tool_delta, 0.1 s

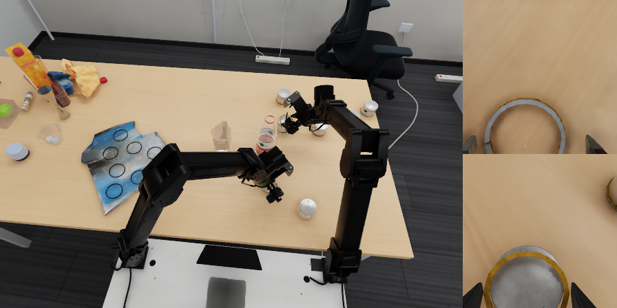R 229 809 673, -49 74 47, 71 2 71, 58. L 138 849 413, 36 91 20, 48 0 -88, 72. Camera 867, 1 84 54, 100 -1 0

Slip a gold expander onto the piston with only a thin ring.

R500501504500499500487 L506496479502501497501
